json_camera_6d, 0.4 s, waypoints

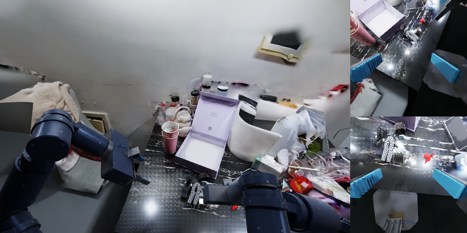R 165 293 577, 0 55 84, 100 4 -3, 92. L -109 183 575, 54 56 63, 31 57 -76, 91. Base. Head 0 37. Camera 739, 1 -80 -60
{"right": {"position": [0.165, 0.293, 0.577], "rotation": [0.045, -0.837, 0.546, 0.999, 0.035, -0.028], "gripper": 0.092}, "left": {"position": [-0.109, 0.183, 0.575], "rotation": [0.783, -0.608, -0.130, 0.313, 0.566, -0.762], "gripper": 0.091}, "base": [0.000, 0.000, 0.000], "head": [0.000, 0.653]}

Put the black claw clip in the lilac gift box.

{"right": {"position": [0.165, 0.293, 0.577], "rotation": [0.046, -0.837, 0.546, 0.999, 0.036, -0.029], "gripper": 0.091}, "left": {"position": [-0.109, 0.183, 0.575], "rotation": [0.782, -0.610, -0.129, 0.315, 0.566, -0.762], "gripper": 0.091}, "base": [0.020, 0.000, 0.009], "head": [0.000, 0.653]}
